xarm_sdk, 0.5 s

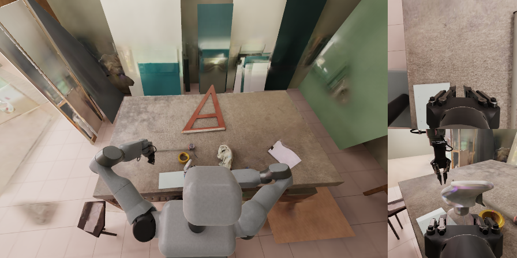R 405 71 191, 43 78 -47, 87 -49 -1, 51. L 491 352 136, 0 0 -100, 100 2 0, 20. Camera -91 5 1337, 62 0 -79, -1 -100 -1
right.set_servo_cartesian([405.0, 71.2, 191.2, -178.8, -62.2, 59.9])
right.set_gripper_position(483)
left.set_servo_cartesian([490.7, 352.4, 136.3, 179.9, 0.1, 90.9])
left.set_gripper_position(195)

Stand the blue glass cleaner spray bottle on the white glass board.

right.set_servo_cartesian([403.4, 71.7, 187.0, -179.2, -62.2, 60.5])
right.set_gripper_position(386)
left.set_servo_cartesian([491.0, 352.4, 136.3, 180.0, 0.1, 90.9])
left.set_gripper_position(196)
